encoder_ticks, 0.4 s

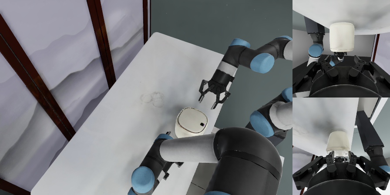R joints -209 -112 142 -99 -47 60, 327 -85 167, 9 73 -68, -99 13 0, 52. L joints -182 -64 121 -56 -174 0, 372 124 135, -14 -99 0, 99 -14 0, 85. Camera 296 522 1017, 28 -49 -83, -87 -48 -1
-329,779,3667,922,1513,2730,52,-26,1315,3421,1411,64,2051,85

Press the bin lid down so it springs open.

-195,768,3643,826,1422,2912,52,-26,1315,3421,1411,64,2051,85
